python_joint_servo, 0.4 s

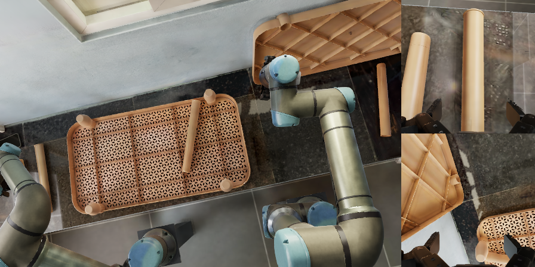R joints 82 -96 109 -119 -85 -78, 520 -233 390, 26 5 -96, -92 32 -23, 87. L joints 136 -37 69 -109 -80 41, 365 956 68, -29 -2 -96, -7 100 0, 87. Camera 140 -49 1546, 20 7 -98, -21 -97 -11
right.servo_j([1.437, -1.671, 1.911, -2.081, -1.489, -1.364])
right.gripper.move(0.087)
left.servo_j([2.369, -0.651, 1.199, -1.902, -1.392, 0.722])
left.gripper.move(0.087)

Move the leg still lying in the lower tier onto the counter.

right.servo_j([1.885, -1.311, 1.897, -2.365, -1.670, -1.800])
right.gripper.move(0.088)
